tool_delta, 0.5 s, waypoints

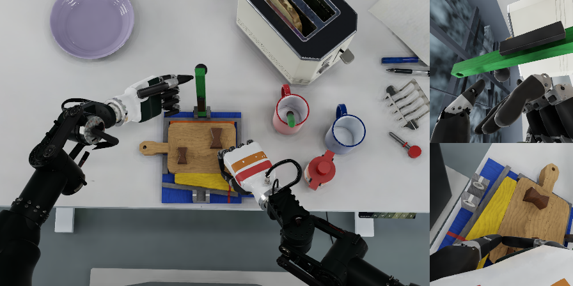R 15 1194 211, -59 80 4, -36 -31 88, 0, tips -48 117 191, -56 143 210, -54 106 159, -75 108 152, -95 111 146. L -53 1090 383, 81 -26 52, 6 93 37, 42, tips 34 105 189, 38 179 197, 42 129 142, 58 138 132, 77 145 123. Camera 1260, 0 97 22, 100 0 0

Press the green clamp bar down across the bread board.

R497492514501497494500t500500500 L501500500500500500499t500501500i500499500r500500500
